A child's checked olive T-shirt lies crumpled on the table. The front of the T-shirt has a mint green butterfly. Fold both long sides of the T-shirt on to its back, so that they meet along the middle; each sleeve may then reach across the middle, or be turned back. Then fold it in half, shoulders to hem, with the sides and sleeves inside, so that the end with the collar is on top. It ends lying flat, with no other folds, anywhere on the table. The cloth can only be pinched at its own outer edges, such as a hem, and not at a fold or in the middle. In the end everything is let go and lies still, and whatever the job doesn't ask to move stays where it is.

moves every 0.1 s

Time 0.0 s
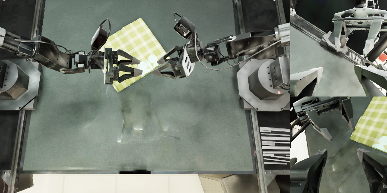C574 R506665320414552500533554578051 L497670323599511504491554584052

R498493515504504499500 L497505510505499507500
R495486531509507499500 L494510519509498515500
R495472553515512497500 L485511533515498524500
R497462567517515495500 L478508543518499530500
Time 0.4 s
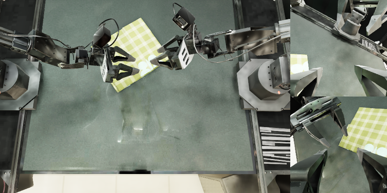C574 R506663329417554511540544580051 L494676327596529506482543589052

R507456572516515491500 L463504545518502534500
R516452571515514487500 L452501542517505537500
R529448561511507482500 L442495534514509536500
R539444550507501478500 L437490527510511535500
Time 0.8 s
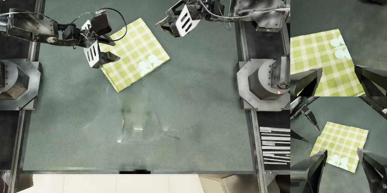C574 R513648355434567535557514581051 L473680343570571511477508597052

R545437527502488479500 L434485517504511531500
R548432505498477481500 L433481512502511529500
R543430485498468489500 L437478506500511525500
R538433474498464495500 L441477502499511522500
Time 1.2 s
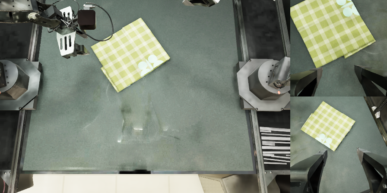C574 R529628358444581518532501595051 L449676346541591505492499600052

R529442471500467500500 L452478500498509517500
R524452473501472502500 L460481499497507513500
R513468482501483503500 L479486500498504507500
R506482491500493503500 L493490502
